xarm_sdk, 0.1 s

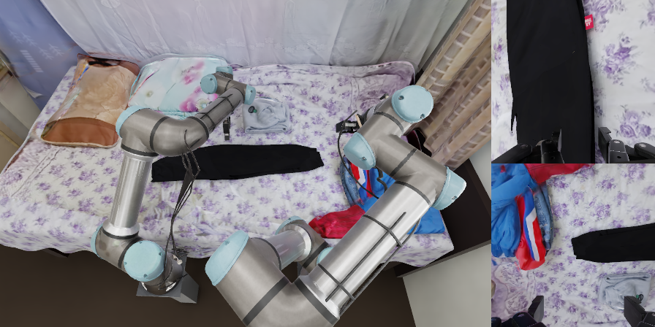R 373 -357 422, 49 0 -87, 0 100 0, 88. L 622 94 77, -51 -3 -86, 86 5 -51, 45. Camera -190 -33 1071, 55 3 -83, 4 -100 -1
right.set_servo_cartesian([373.1, -356.9, 422.0, 180.0, 29.6, -179.8])
right.set_gripper_position(850)
left.set_servo_cartesian([621.8, 94.4, 76.5, -149.6, 0.1, 93.3])
left.set_gripper_position(435)

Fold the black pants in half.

left.set_servo_cartesian([633.7, 95.1, 96.7, -149.7, 0.1, 93.2])
left.set_gripper_position(542)
